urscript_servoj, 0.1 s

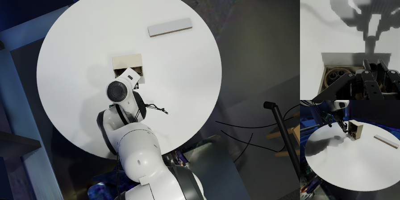R joints 25 10 -25 -137 -5 164 22, 584 -15 65, 34 -12 -93, 27 96 -2, 18. Camera 203 19 1212, 23 -10 -97, -38 -92 0
servoj([0.4427, 0.1755, -0.4426, -2.3936, -0.0875, 2.8632, 0.3904])
rq_move(203)

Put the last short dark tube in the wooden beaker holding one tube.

servoj([0.3945, 0.2158, -0.3968, -2.3869, 0.0001, 2.9101, 0.3025])
rq_move(254)
